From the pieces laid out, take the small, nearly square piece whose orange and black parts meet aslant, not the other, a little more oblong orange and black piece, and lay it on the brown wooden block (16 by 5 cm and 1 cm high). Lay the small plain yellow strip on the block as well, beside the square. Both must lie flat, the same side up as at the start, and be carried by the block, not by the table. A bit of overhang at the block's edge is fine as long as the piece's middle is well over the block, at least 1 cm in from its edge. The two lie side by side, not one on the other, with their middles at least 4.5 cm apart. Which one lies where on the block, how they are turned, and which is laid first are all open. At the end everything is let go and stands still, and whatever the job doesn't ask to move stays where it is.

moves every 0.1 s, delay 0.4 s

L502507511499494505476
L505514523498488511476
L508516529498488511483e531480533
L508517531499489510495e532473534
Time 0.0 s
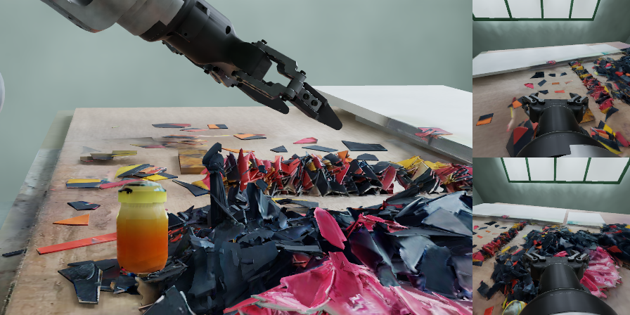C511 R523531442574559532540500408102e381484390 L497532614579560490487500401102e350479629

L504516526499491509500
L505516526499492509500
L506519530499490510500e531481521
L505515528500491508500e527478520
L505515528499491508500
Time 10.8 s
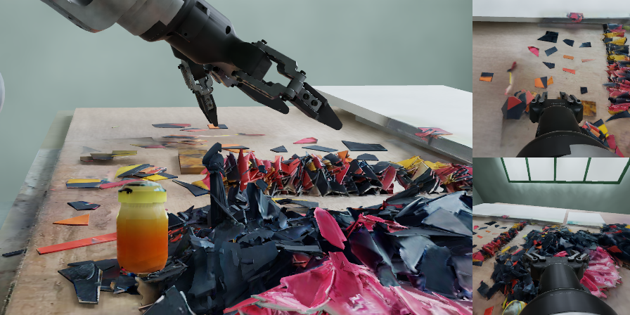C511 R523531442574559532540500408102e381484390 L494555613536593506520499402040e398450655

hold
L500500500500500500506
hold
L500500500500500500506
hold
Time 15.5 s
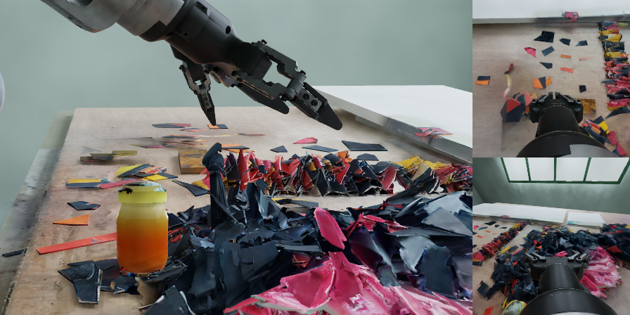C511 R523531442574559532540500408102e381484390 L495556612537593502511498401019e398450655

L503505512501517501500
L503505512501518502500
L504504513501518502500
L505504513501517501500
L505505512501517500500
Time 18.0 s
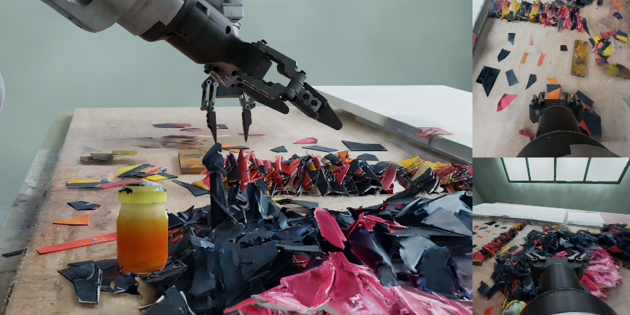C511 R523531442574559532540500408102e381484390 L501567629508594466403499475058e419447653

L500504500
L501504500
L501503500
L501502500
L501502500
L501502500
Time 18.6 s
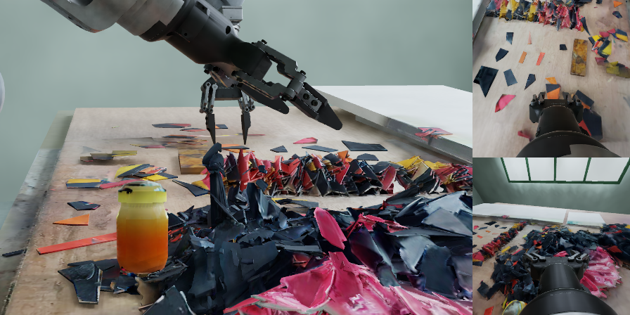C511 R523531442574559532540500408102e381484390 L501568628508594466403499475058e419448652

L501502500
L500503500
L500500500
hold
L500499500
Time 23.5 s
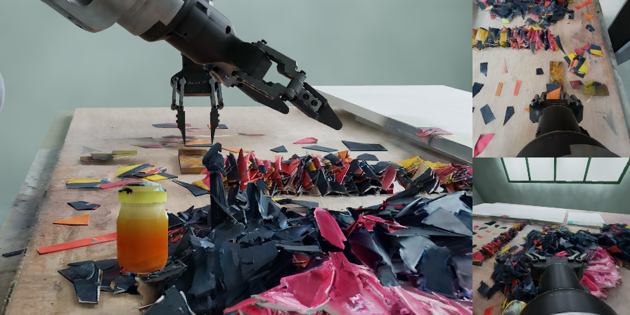C511 R523531442574559532540500408102e381484390 L487563600503594465400500491046e412446654

L498502496
L499501498
hold
hold
L500501499
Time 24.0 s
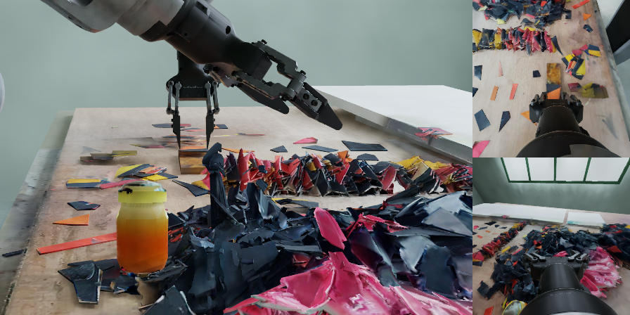C511 R523531442574559532540500408102e381484390 L485564597502594465400500493046e412447654

L500502499
L500503500
L499503500
L499503500
L499503500
L499503500
L499503500
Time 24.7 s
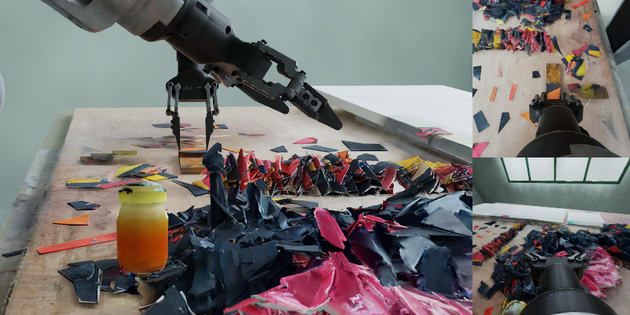C511 R523531442574559532540500408102e381484390 L485565597502594465400500493046e412447654

L499503500
L499503500
L499503500
L500500500
hold
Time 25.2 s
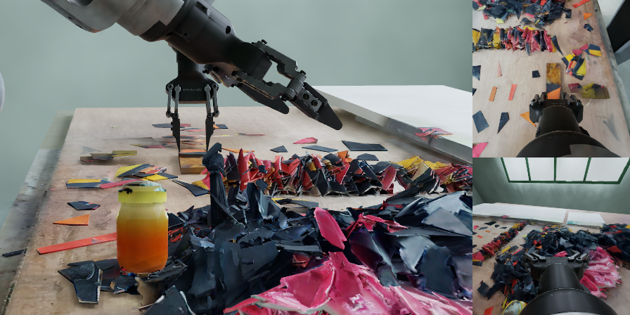C511 R523531442574559532540500408102e381484390 L485566597502594465400500493046e413447654

hold
hold
L500500500500500500514
L500500500500500500514
L499500500500500500510
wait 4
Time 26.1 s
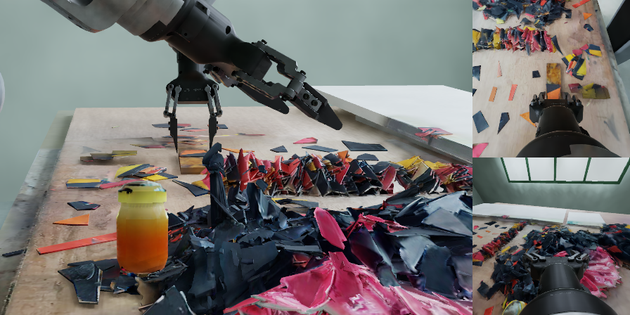C511 R523531442574559532540500408102e381484390 L485566597502594465400500493057e413447654

hold
L501494499
L501488499
L505480490500492500495
L509475482501484500495
L514473469501482500492
L516473462500482500492
L516478461500485500492
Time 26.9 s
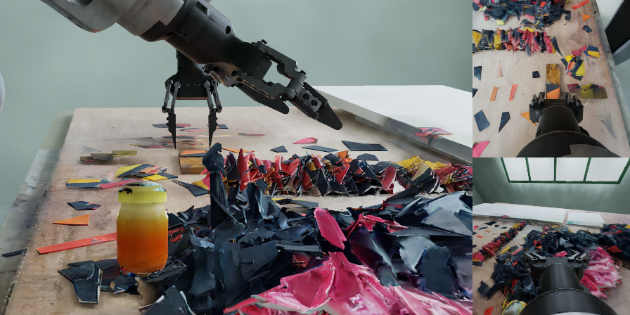C511 R523531442574559532540500408102e381484390 L485563597503594465401499490058e412447654

L514484465500486500492
L510490472501489500492
L511493477503488501492e547449482
L512494473503487501493e545463479
L511496475502489500495
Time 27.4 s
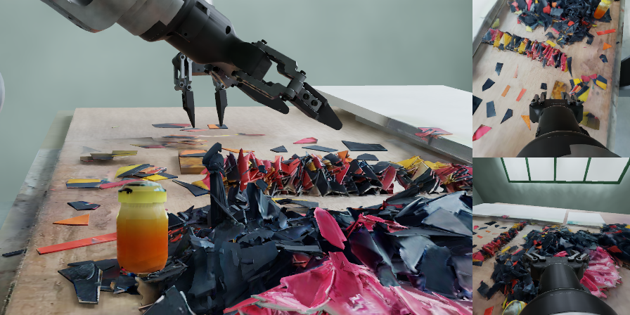C511 R523531442574559532540500408102e381484390 L492551581513594468409498458047e417444653

L510498473501490501500
L513499469501487501500e535495479
L514498471501489500500
L513499471501489500500
L515500469500486500500e535494472
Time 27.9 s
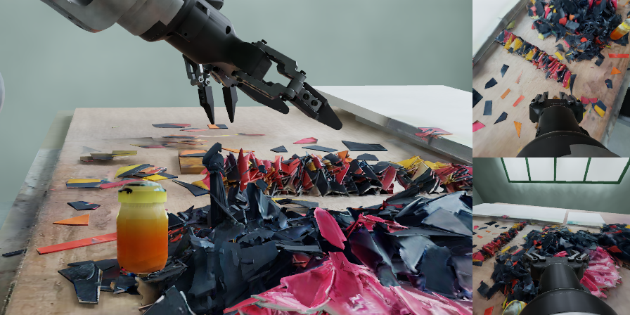C511 R523531442574559532540500408102e381484390 L498548567518595474422498438037e437428645

L515499470500489499500e533488470
L516500474502489499500
L516500471501486500500
L514499470500488500500
L515500471501488500500e525499467
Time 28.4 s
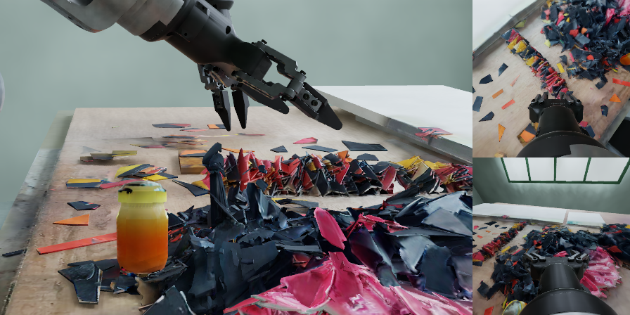C511 R523531442574559532540500408102e381484390 L505547551522595479439497421036e454426633

L515502471501488500500e525501466
L515501473500490499500
L511502484500493500500
L507506489500494500500
L507509491500493500500
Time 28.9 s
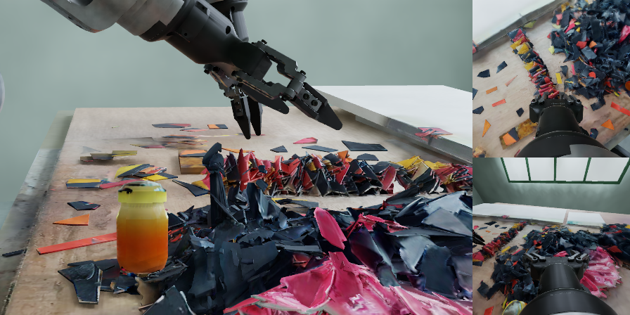C511 R523531442574559532540500408102e381484390 L511548537525596487458498409036e468425618

L504510491500494500500
L506507492500495499500e504518496
L504506493500496500500e503519499
L503505493499496500500
L504504494499496500500
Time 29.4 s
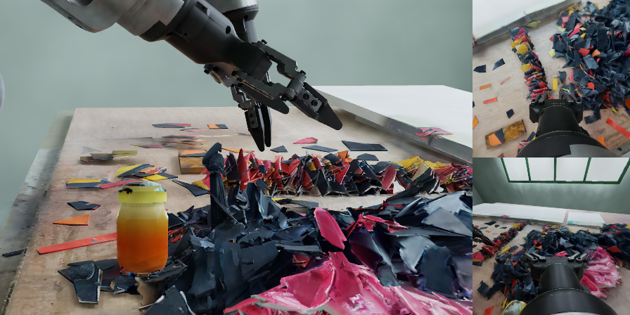C511 R523531442574559532540500408102e381484390 L515551530526596491471499404036e474429609

L503505494500497500500
L504505494500497500500e502515498
L502502496e500514501
L502500498
L503499499
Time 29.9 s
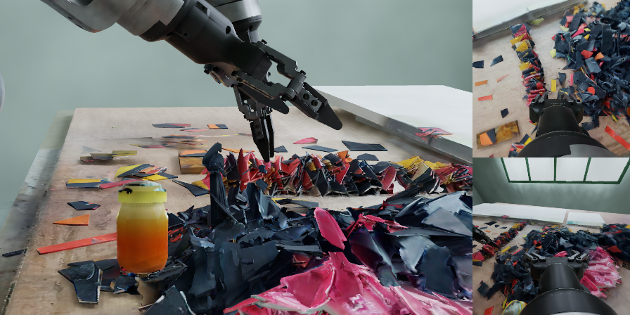C511 R523531442574559532540500408102e381484390 L516554528526596493478499403036e476435607

L502499499
hold
L501499498
hold
hold
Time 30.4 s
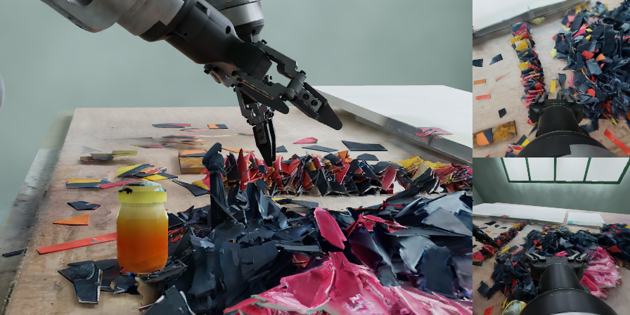C511 R523531442574559532540500408102e381484390 L516555527526596494480499402036e476438607

hold
L501503500
L502506500
L502506499
L502506500
L502507501500501500500e499513503
L501507501e498514504
L501506500
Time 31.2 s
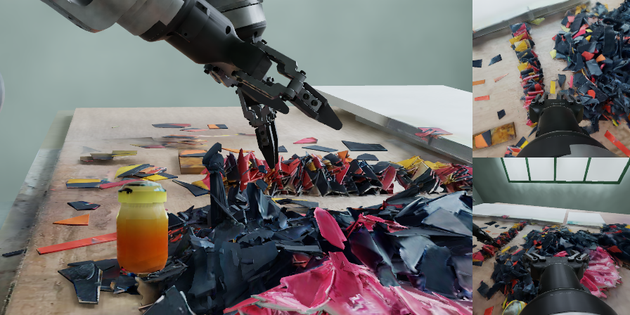C511 R523531442574559532540500408102e381484390 L517556526527596493480499402036e476439607

L504505500
L503505500500501500500
L502506499
L502507500
L501507501e499509501
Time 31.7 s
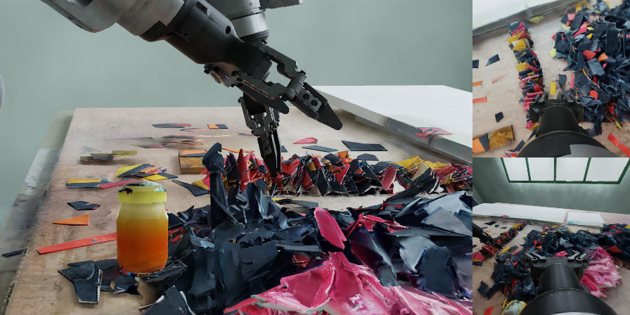C511 R523531442574559532540500408102e381484390 L518559526527596493479499402036e476443607

L501507501e499510501
L502507500500501500500
L503505501
L502505500
L501507500
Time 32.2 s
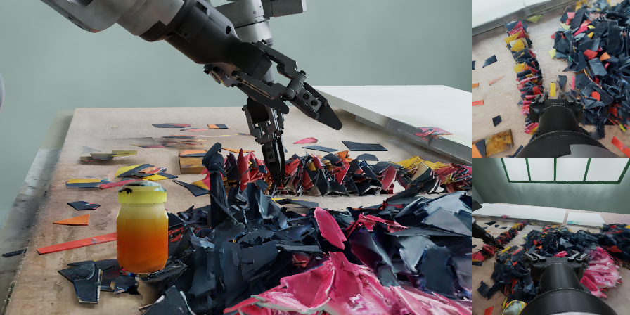C511 R523531442574559532540500408102e381484390 L520562526526596493478499403036e476446606

L501507501
L501507501500501501500
L502507501
L502506501
L500506501
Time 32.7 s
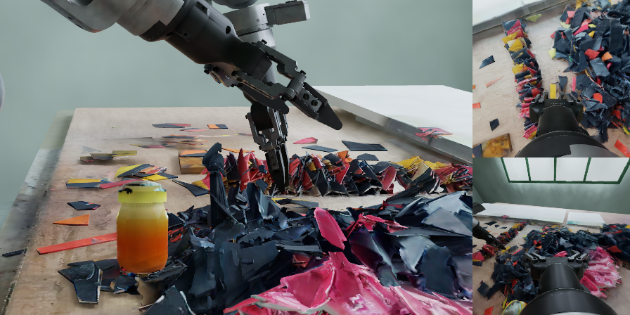C511 R523531442574559532540500408102e381484390 L521565526527596493477499403036e476448606

L499505500
L499505501
L500503501
L499503501
L499503500
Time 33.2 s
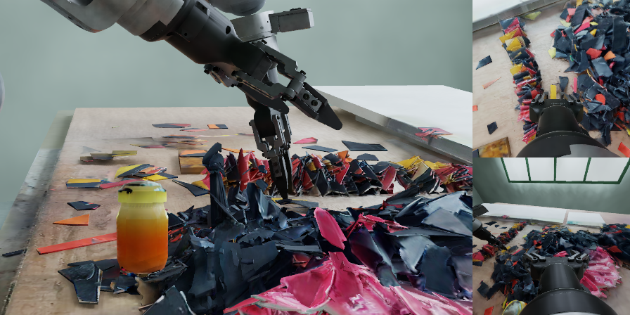C511 R523531442574559532540500408102e381484390 L522567526526596492476499403036e476449605

L499504500
L499503500
L499503501
L500503501
L500503501
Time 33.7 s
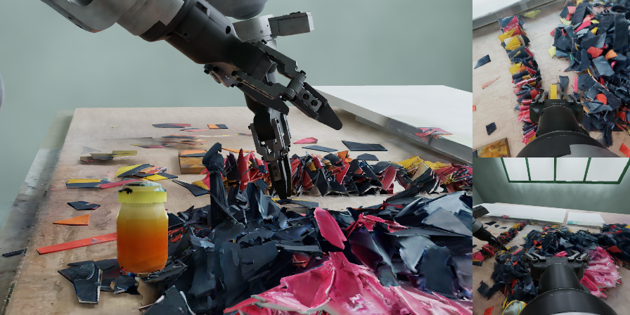C511 R523531442574559532540500408102e381484390 L522568526526596492476499403036e476450605

L499504501
L500500500
hold
hold
hold
L500501500
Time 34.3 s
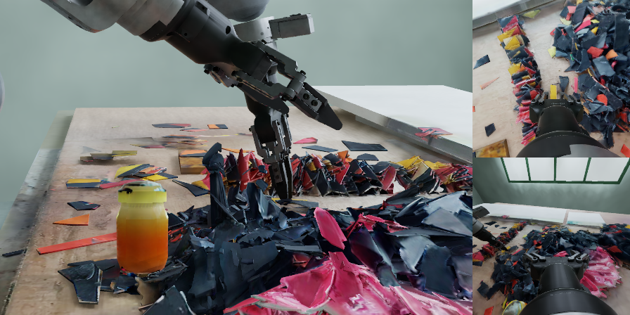C511 R523531442574559532540500408102e381484390 L522569526526596492476499403036e476450605

L500502500
L500502501500500500495
L499502501500500500495
L499502501500500500492
L499502501500500500492
L498502500500500500492
L498502500500500500492
L498501501500500500492
L498499500500500500492
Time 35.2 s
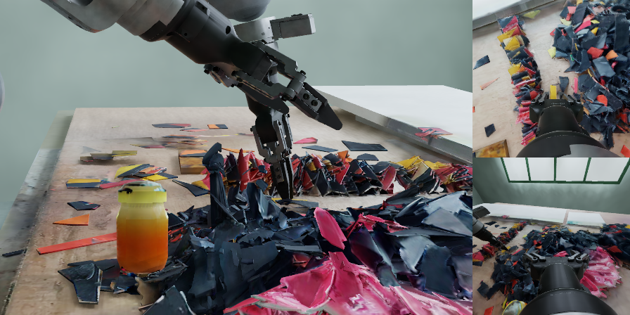C511 R523531442574559532540500408102e381484390 L523569526526596492476499403030e477450604

L498494500500500500492
L499489500500500500495
L501482500500500500495
L502478499500500500506
L502484498
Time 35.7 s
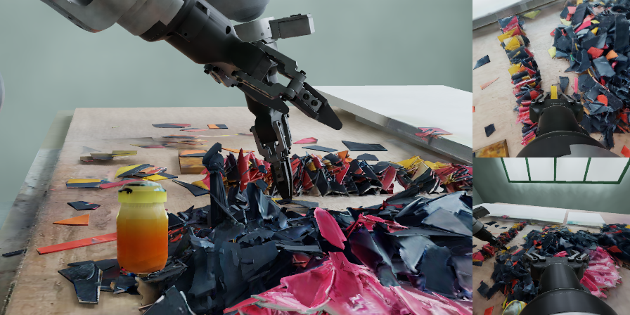C511 R523531442574559532540500408102e381484390 L522569526526596492476499403021e477450605

L501493498
hold
hold
hold
hold
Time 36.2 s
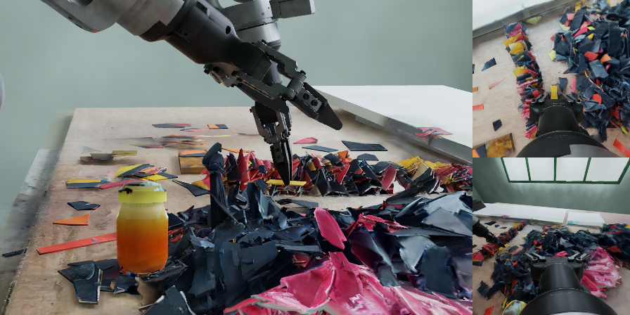C511 R523531442574559532540500408102e381484390 L522562526526596493476499403021e476446606

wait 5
L500489500
L500478501
L496469508499498499500
L489467516499495500500
L483478523500495500500e483497529
L481489525500497499500e480506531
L478497526499497501500
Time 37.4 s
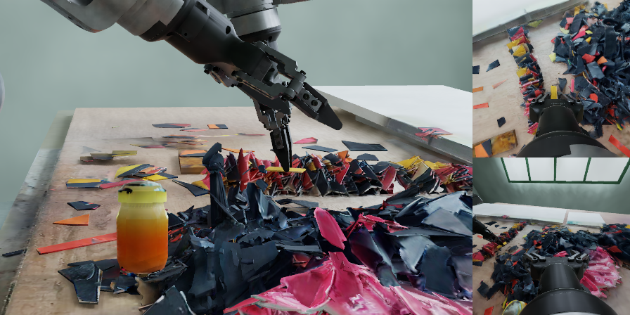C511 R523531442574559532540500408102e381484390 L522556527526596493477499403021e475443608

L479498525499496501500
L480500528500496500500
L479503529500497500500e476508527
L479503529500496500500e473510527
L478502528500496500500
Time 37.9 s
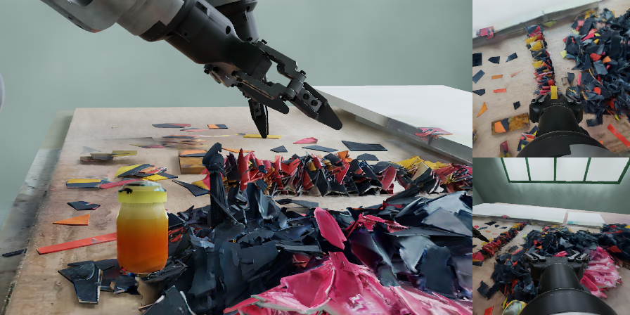C511 R523531442574559532540500408102e381484390 L514548540527596495485498401021e466441623

L479501526500497500500
L478504528500496500500
L479506529500496500500
L479507527500496501500
L480513525500496501500e470510517
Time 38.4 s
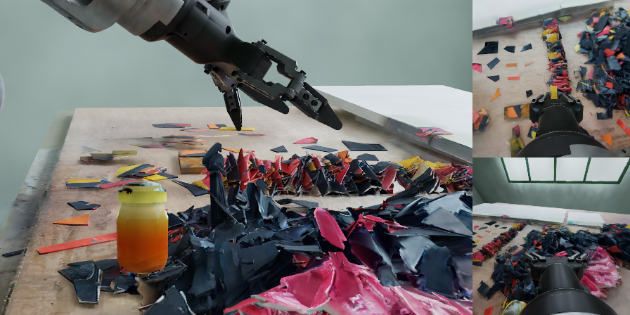C511 R523531442574559532540500408102e381484390 L504548555527596497492499400021e453443636

L481518524500496500500e471513515
L482519522499497501500
L489511512
L492513509500498500500
L493515507
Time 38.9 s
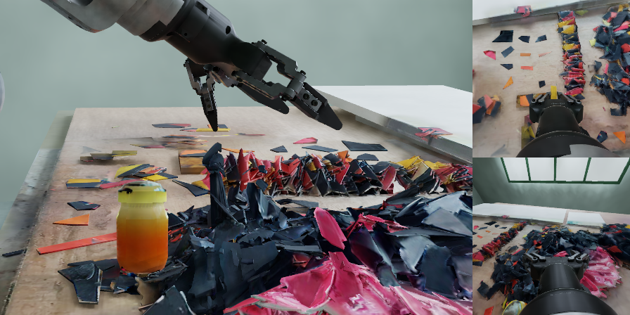C511 R523531442574559532540500408102e381484390 L495552570528596499500499400021e439444645

L491517508500498501500
L494513507
L497510506501498500500
L497509506
L497508505
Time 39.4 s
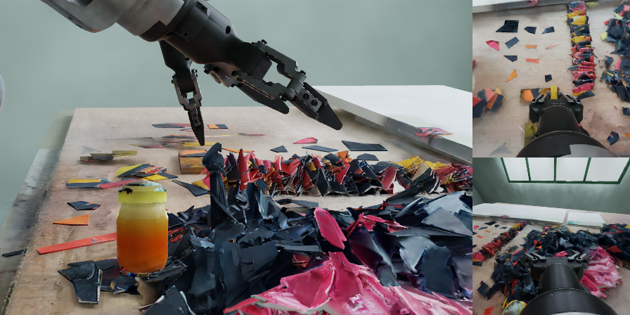C511 R523531442574559532540500408102e381484390 L490558576528596499504498400021e432447648

L497509505500499501500
L497509505
L497508504
L498505503e496505501
L499503502e496504501
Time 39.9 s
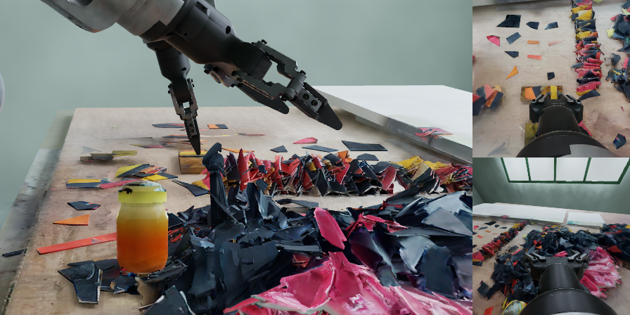C511 R523531442574559532540500408102e381484390 L489562578528596500505499400021e431448649

hold
hold
hold
hold
hold
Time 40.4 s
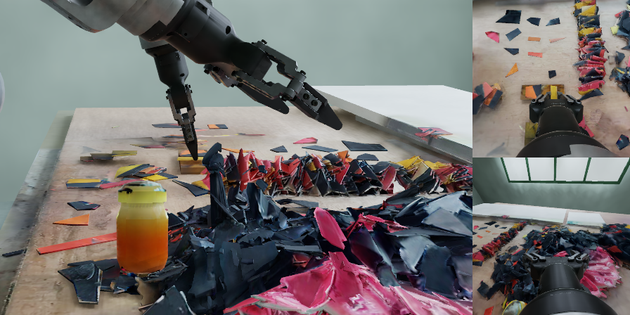C511 R523531442574559532540500408102e381484390 L488564579527596500506498400021e430450649

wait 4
L500501500
L500502500
L500502500
L500502499
L500502499
L499503499
L499503499
L499503499
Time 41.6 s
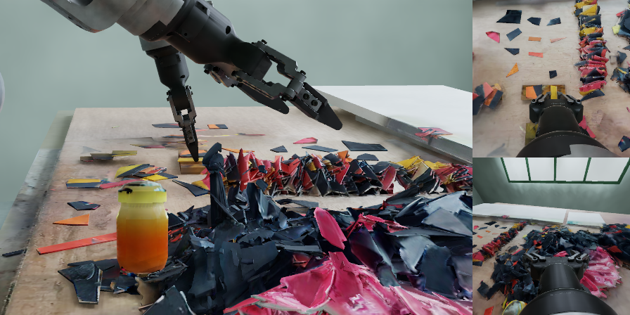C511 R523531442574559532540500408102e381484390 L488565580527596501506499400021e430450649

L499503499
L499503500
L500500500
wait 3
L500500500500500500514
L500500500500500500514
L500500500500500500510
hold
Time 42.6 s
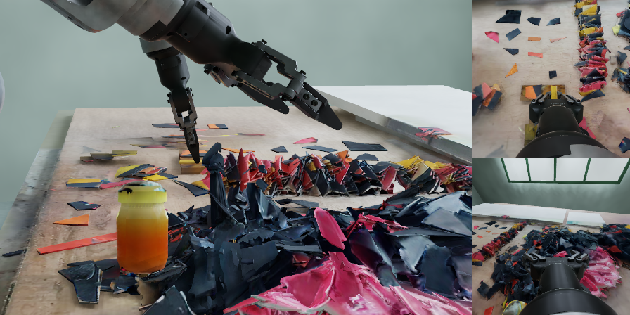C511 R523531442574559532540500408102e381484390 L488566579528596501506499400021e430450649

L499494500
L499487500
L495474499
L491465497
L482457494
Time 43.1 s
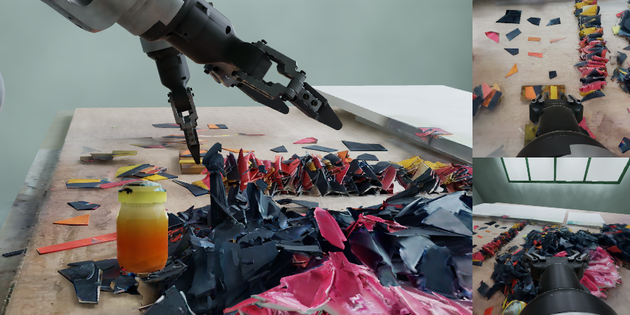C511 R523531442574559532540500408102e381484390 L488565579527596501506499400033e429450649

L475454494
L484471494e478498506
L495489495e491503502
L499498498
hold
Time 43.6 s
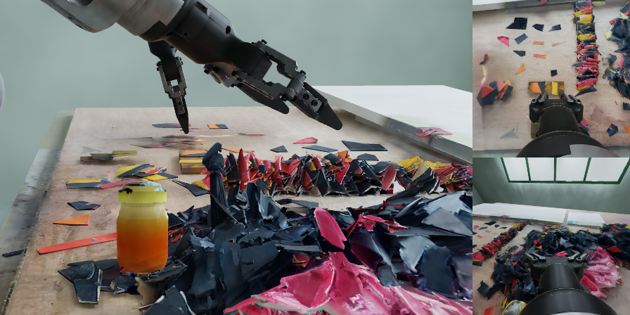C511 R523531442574559532540500408102e381484390 L482551580527596502507500400033e423445652

hold
hold
hold
hold
hold
hold
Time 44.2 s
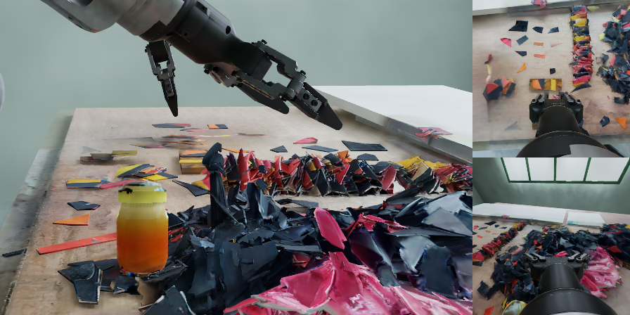C511 R523531442574559532540500408102e381484390 L479546579527596501506499400033e418445653

hold
hold
hold
hold
hold
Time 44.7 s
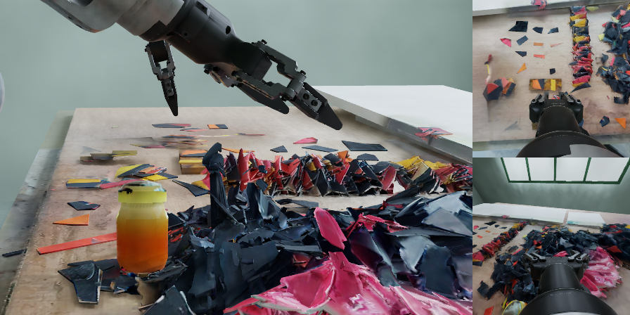C511 R523531442574559532540500408102e381484390 L480546579527596501506499400033e418445653

hold
hold
hold
hold
hold
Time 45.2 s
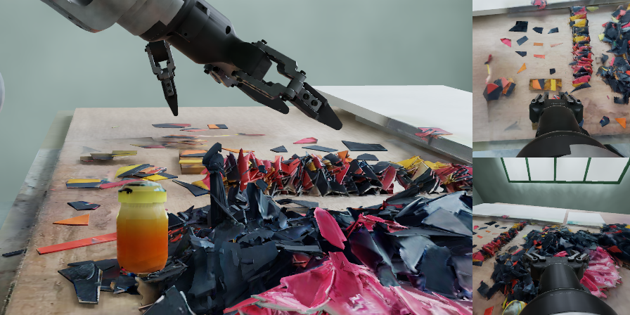C511 R523531442574559532540500408102e381484390 L480546579527596501506499400033e418445653

done
